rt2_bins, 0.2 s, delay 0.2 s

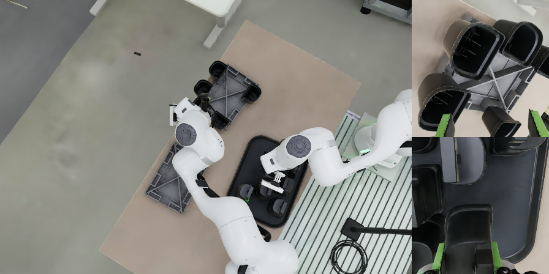R 338 -32 135, -1 0 -100, 99 12 -1, 45. L 676 -85 168, 9 -54 -84, 49 -71 51, 76. Camera 465 289 1528, 11 -19 -97, -86 -51 0

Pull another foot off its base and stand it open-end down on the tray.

0 130 127 108 130 129 128 241 129 126 122 163 99 102 35
